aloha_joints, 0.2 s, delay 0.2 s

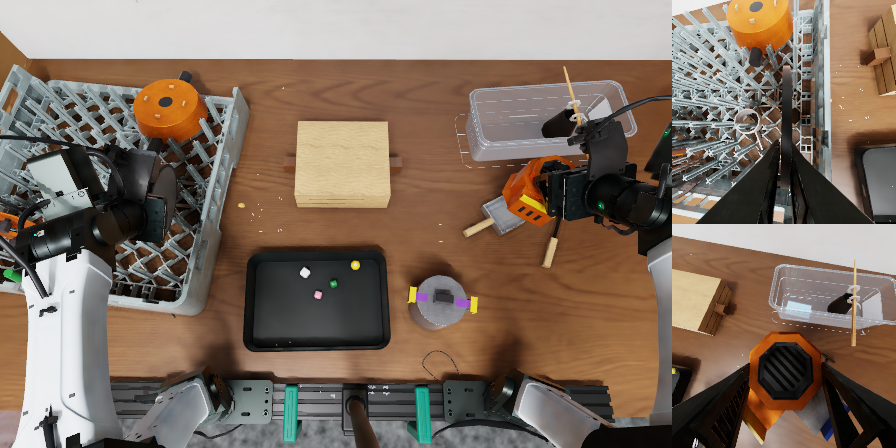R joints -19 77 67 -45 -21 -27, 344 -315 214, 62 15 -77, 23 -97 0, 68. L joints 20 73 60 -46 8 27, 306 346 178, 52 7 -85, -10 -98 -14, 7. Camera 64 35 789, 33 1 -94, 1 -100 0
[0.355, 1.272, 1.041, -0.797, 0.138, 0.474, 0.08, -0.331, 1.349, 1.170, -0.787, -0.363, -0.469, 0.76]

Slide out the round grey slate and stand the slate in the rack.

[0.368, 1.270, 0.926, -0.704, 0.146, 0.497, 0.00, -0.331, 1.349, 1.170, -0.787, -0.363, -0.469, 0.30]
